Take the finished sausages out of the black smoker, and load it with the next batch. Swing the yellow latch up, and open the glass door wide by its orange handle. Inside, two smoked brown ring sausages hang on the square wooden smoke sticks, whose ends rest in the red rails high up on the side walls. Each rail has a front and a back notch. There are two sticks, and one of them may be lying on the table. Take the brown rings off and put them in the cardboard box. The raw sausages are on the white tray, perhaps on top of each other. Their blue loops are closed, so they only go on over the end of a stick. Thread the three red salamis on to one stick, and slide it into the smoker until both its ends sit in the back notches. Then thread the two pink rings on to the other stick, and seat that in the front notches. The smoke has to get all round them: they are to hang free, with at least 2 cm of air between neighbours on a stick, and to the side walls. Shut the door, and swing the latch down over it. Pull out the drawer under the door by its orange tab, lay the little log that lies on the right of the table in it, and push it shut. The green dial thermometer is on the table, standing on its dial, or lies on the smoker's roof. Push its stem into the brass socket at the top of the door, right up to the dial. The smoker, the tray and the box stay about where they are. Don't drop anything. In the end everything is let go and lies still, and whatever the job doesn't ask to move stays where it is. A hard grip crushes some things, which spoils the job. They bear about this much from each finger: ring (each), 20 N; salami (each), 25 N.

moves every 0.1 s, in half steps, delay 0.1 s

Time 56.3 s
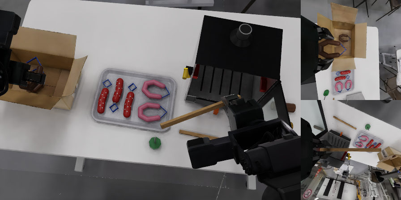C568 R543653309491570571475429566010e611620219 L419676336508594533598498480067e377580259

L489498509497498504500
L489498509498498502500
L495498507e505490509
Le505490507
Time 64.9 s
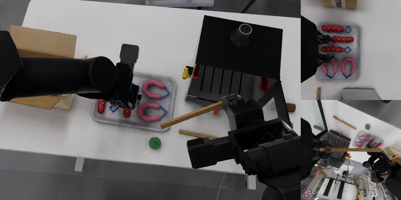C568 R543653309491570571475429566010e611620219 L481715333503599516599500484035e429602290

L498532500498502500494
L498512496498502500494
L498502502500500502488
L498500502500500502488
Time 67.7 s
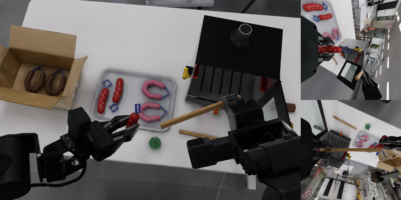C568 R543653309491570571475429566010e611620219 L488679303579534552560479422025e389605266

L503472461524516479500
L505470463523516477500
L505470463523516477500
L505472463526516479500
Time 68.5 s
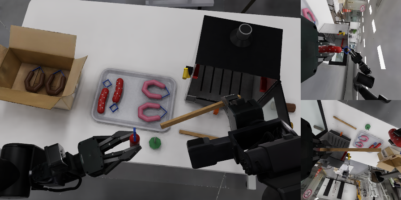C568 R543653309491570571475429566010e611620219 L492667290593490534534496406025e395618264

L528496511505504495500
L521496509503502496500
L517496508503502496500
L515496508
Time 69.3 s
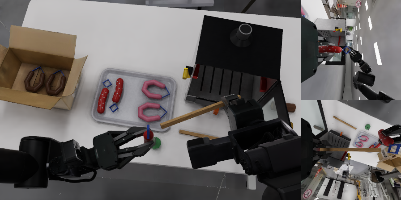C568 R543653309491570571475429566010e611620219 L500667292594484530530499405025e403623266

L502496504
L500496502e495504493
L500496502e495504493
L498498502
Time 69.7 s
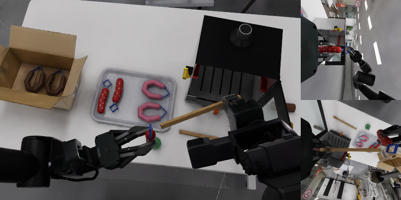C568 R543653309491570571475429566010e611620219 L500667292594483529529500404025e404624266

hold
hold
hold
hold
hold
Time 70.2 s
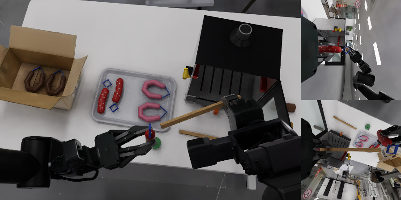C568 R543653309491570571475429566010e611620219 L500667292594483529530500405025e403624266

hold
L504500503500484500500
L509498507500468500500
L512498502500466500500
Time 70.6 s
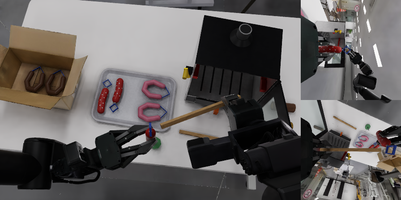C568 R543653309491570571475429566010e611620219 L501667294591483537538500407025e403625265

L512498502500466500500
L512496502500464500500
L514496500498464500500
L527496505498480498500
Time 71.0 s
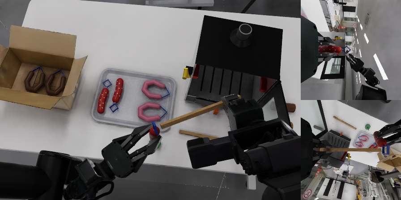C568 R543653309491570571475429566010e611620219 L503667295578484560562502421025e403628261

L539498507
L553500522
L566498526
L549494518
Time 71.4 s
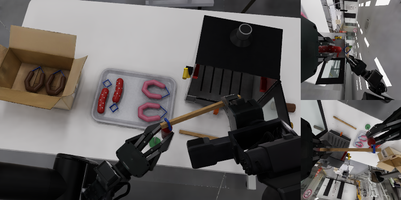C568 R543653309491570571475429566010e611620219 L511667298574484565566500425025e408632261

L549496518
L560502525
L549496518
L544496517
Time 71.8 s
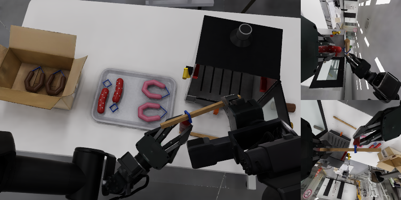C568 R543653309491570571475429566010e611620219 L522667301575484565566500424025e417634264

L547500520
L549496518
L528498513
L521500509
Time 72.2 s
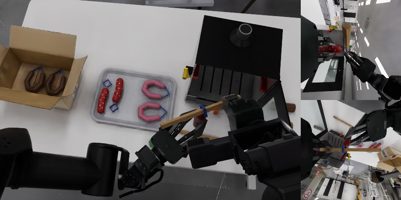C568 R543653309491570571475429566010e611620219 L530667304575484565566500424025e423636265

L524502511
L525500509
L519500508
L515502508
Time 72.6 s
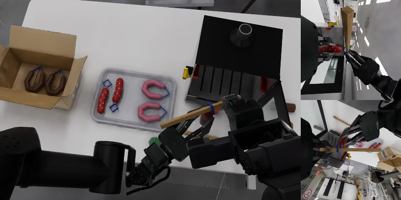C568 R543653309491570571475429566010e611620219 L535667306575483565565500424025e427637265

L515502508
L515500506
L515502506
L511502505
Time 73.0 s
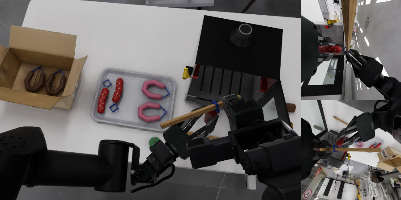C568 R543653309491570571475429566010e611620219 L537668307575483564565500424025e430637266

L504500503500500500520
L502500502500500500520
L502500502500500500514
hold
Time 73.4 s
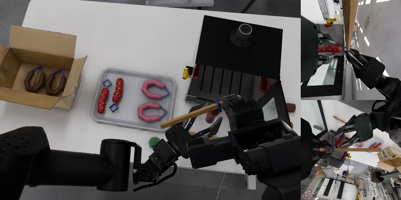C568 R543653309491570571475429566010e611620219 L538668308575483564565500424042e431637266

hold
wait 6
L472502485
L446504470
L433510464
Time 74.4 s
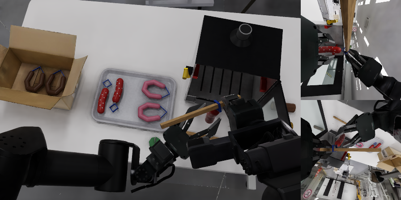C568 R543653309491570571475429566010e611620219 L535667307574483564566501424044e429637265

L461508475
L459506479498500500494
L442502473500502500494
L430508470498500502495
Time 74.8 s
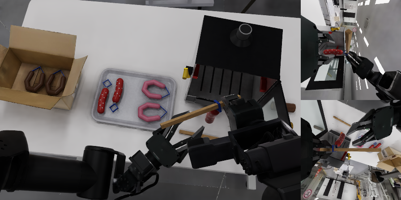C568 R543653309491570571475429566010e611620219 L525668302575482564565500424041e420636264

L455506481
L457504477501504506494
L442500473505508509494
L432504474505508511500
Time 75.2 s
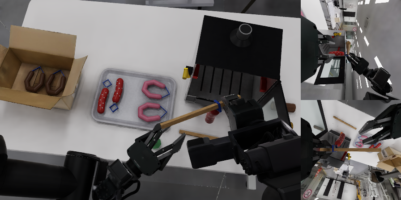C568 R543653309491570571475429566010e611620219 L514668297576484563564503423035e411632262

L447504480508514519500
L460502483511520527500
L465502496516522528500
L470504502516522528500
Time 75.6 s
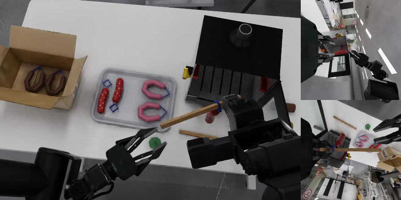C568 R543653309491570571475429566010e611620219 L504669293585492552552517417032e399623262

L476508515516520528500
L481508523515520526500
L483510528516520528500
L484512530516520528500
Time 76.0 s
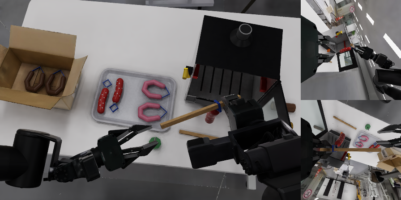C568 R543653309491570571475429566010e611620219 L500672295593506537533536412032e393614265

L484512532515520526500
L482514532516520528500
L482514532516520528500
L482512534516520528500
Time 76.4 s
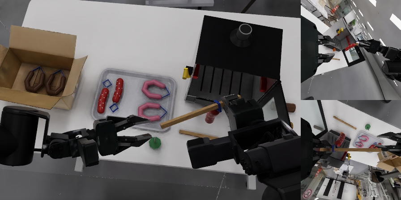C568 R543653309491570571475429566010e611620219 L497675300595522523510549413032e391607268

L482514534516520528500
L482514534515518526500
L484516532516520528500
L486514530516522528500
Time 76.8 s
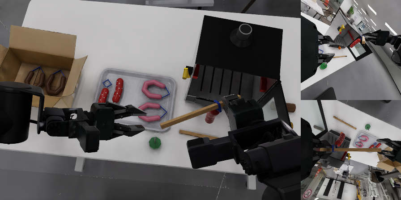C568 R543653309491570571475429566010e611620219 L494678306591539511485557419032e392602271

L486512534515520526500
L484514534516520528500
L484514532516520528500e522472528
L484512532515520526500
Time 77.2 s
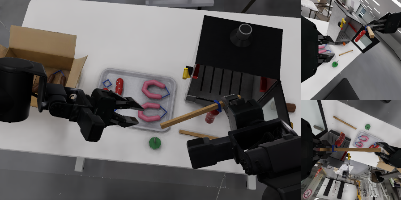C568 R543653309491570571475429566010e611620219 L491682312582557502461559430032e395597276

L484516532516522528500
L484516532516522528500
L486514532516520528500
L486514532515520526500
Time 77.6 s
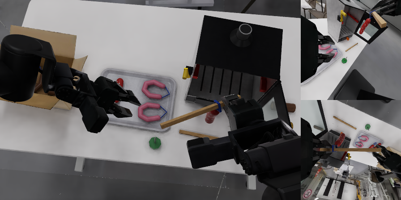C568 R543653309491570571475429566010e611620219 L487685317569573497439556444032e400593281

L486514532515522526500
L484514530516522528500
L486514530516522528500
L486514530514520529500
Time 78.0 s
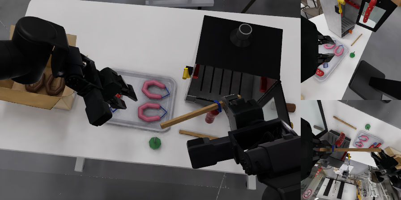C568 R543653309491570571475429566010e611620219 L484688324552585496420547462032e407589286

L486514530513520527500
L486514530515522526500
L484516530516522528500
L485514528514522529500
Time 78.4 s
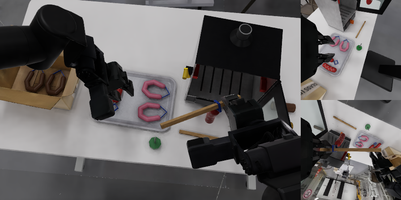C568 R543653309491570571475429566010e611620219 L481691330533594499408532479032e415587290

L483514528514522529500
L484514530514522529500
L483516528514522529500
L485518526513522527500
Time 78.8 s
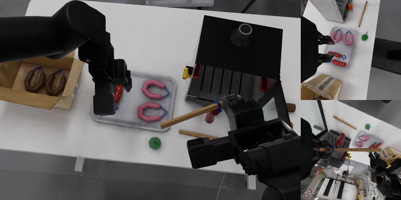C568 R543653309491570571475429566010e611620219 L477694336513599505401513497032e425586293

L488522520513522527500
L490526515514522529500
L493534509510514519500
L495534505505508509500
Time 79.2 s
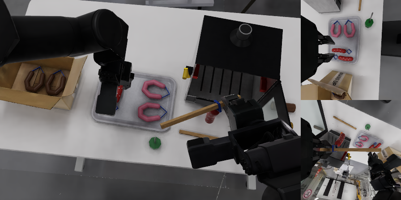C568 R543653309491570571475429566010e611620219 L475698341496599514401494513032e434587294

L492530501501504508500
L496524500501504506500
L496520499
L494518499500502504500
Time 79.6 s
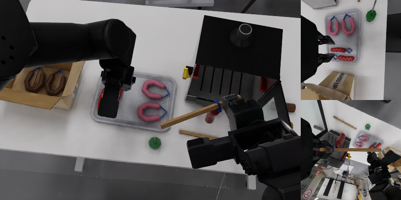C568 R543653309491570571475429566010e611620219 L475703342492598517402489516032e438590294

L494518501502502504500
L496520500502504504500
L496518500
L498510498e498516496
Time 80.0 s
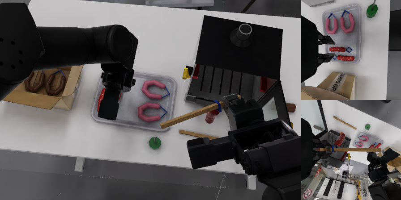C568 R543653309491570571475429566010e611620219 L474706342490598518402487517032e440592294

L496504497e494512497
L500504496
L500502498
L500502498
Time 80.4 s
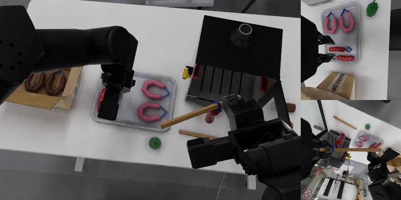C568 R543653309491570571475429566010e611620219 L474707342490598518403486518032e440595293

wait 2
L495530505498498502500
L489560509
L490558501498498502500
L492548499
L495544507
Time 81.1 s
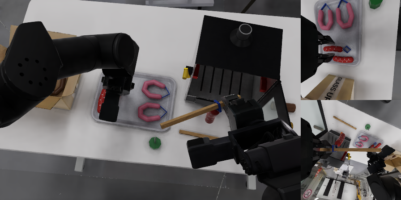C568 R543653309491570571475429566010e611620219 L473716343489598517402486516032e445602291

L496530500498500500494
L498512496498500500494
L500502500500500500488
L500500500500500502488
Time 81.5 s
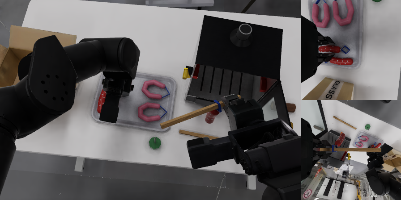C568 R543653309491570571475429566010e611620219 L472721344489598516402486516027e450608289

L500500500500500502489
L500500500500500500494
L500500500500500500494
L503458496496496497494
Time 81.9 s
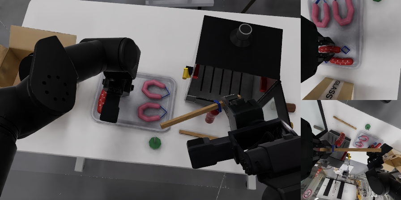C568 R543653309491570571475429566010e611620219 L472721344489598516402486516025e449607289

L505414491493490491504
L510412501490482483500e428442521
L511438495485476478500e446476507
L515464476481472474500
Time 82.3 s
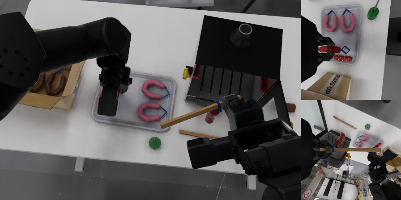C568 R543653309491570571475429566010e611620219 L473708341495600508400494508025e439598292

L508470469481474478500
L510470467481476478500
L510470467481474478500
L510470467481474478500
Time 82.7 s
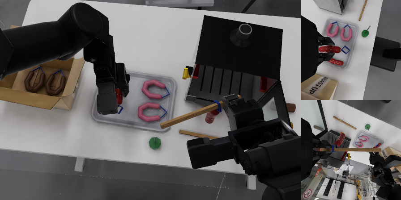C568 R543653309491570571475429566010e611620219 L475703335510599495401509490025e431597292

L510470467483474478500
L510470467481474478500
L510470465481476478500
L510472465481476478500
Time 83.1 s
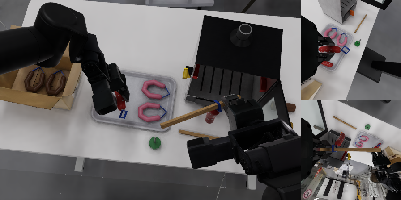C568 R543653309491570571475429566010e611620219 L478696326530594484409523467025e418596289

L509474463481474476500
L510474465481474478500
L509474463479474478500
L511472462481474478500
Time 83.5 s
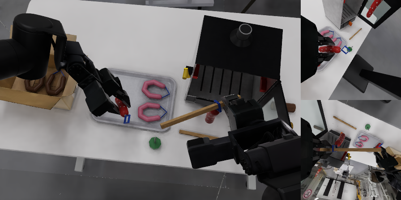C568 R543653309491570571475429566010e611620219 L480691318549585478422531446025e408596285

L507474463481474478500
L509472463481474478500
L507474463481474478500
L509472461479476478500
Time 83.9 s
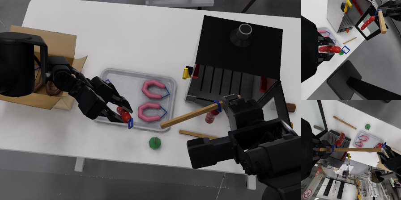C568 R543653309491570571475429566010e611620219 L482686312564574478437534430025e400596280

L509474461479476478500
L509472463481474478500
L507474461479474478500
L509474461479476478500
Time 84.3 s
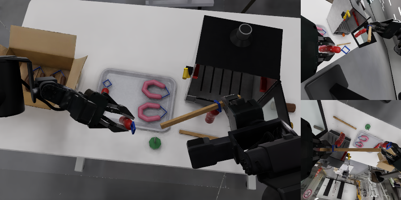C568 R543653309491570571475429566010e611620219 L485679303580557483460530413025e391597272

L509474459479476478500
L509474459479476478500
L507474459479476478500
L509474459479476478500
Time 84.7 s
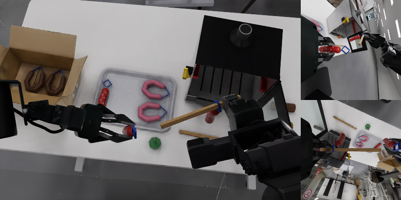C568 R543653309491570571475429566010e611620219 L487673296591541492482522404025e385599266

L509476459479476478500
L516480466479476476500
L519484473479474476500
L527494489486484486500
